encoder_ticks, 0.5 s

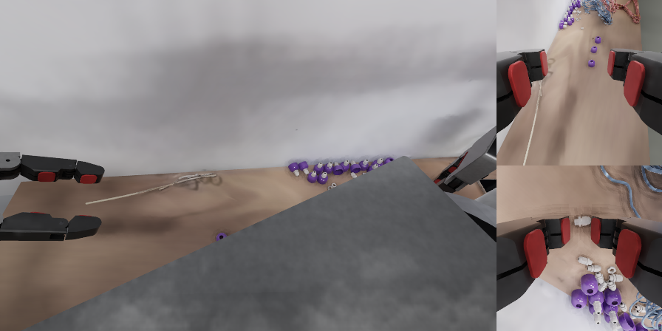R joints 123 17 14 94 105 -48 -36, 202 -788 17, 0 0 -100, -32 95 0, 42. L joints -138 -54 117 -92 -102 96 57, 471 189 309, -13 -78 -61, -98 19 -4, 106. Torso joints 582. Base. Head -25 55. Camera 126 -28 778, 50 -22 -84, -42 -91 -1
3446,2237,2207,3116,3243,1499,1642,42,480,1433,3377,1005,890,3141,2692,106,582,0,0,2048,1764,2674

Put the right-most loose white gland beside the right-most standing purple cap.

3442,2240,2196,3125,3238,1515,1642,52,480,1433,3377,1005,890,3141,2692,106,582,0,0,2048,1765,2672
